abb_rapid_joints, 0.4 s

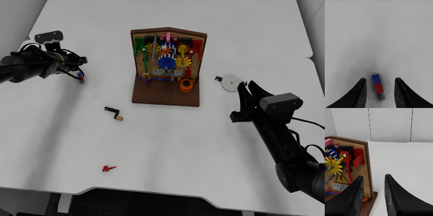R joints 5 84 -20 -19 -58 13, 363 -216 235, 93 36 -7, 35 -93 -8, 22. L joints -1 112 -71 31 14 -44, 502 316 102, 63 9 -77, 23 -97 7, 29. Camera 16 -43 702, 50 5 -87, 10 -99 0
T_ROB_R: MoveAbsJ [4.9,84.3,-20.2,-19.0,-57.9,12.7], vmax, fine, tool0;
T_ROB_R: g_MoveTo 21.5;
T_ROB_L: MoveAbsJ [-1.5,112.5,-71.3,30.8,13.9,-44.2], vmax, fine, tool0;
T_ROB_L: g_MoveTo 29.4;

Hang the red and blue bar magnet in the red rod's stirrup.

T_ROB_R: MoveAbsJ [-12.7,70.8,-10.8,-53.8,-57.9,26.3], vmax, fine, tool0;
T_ROB_R: g_MoveTo 22.4;
T_ROB_L: MoveAbsJ [-4.7,126.9,-90.8,23.8,37.6,-50.3], vmax, fine, tool0;
T_ROB_L: g_MoveTo 30.5;
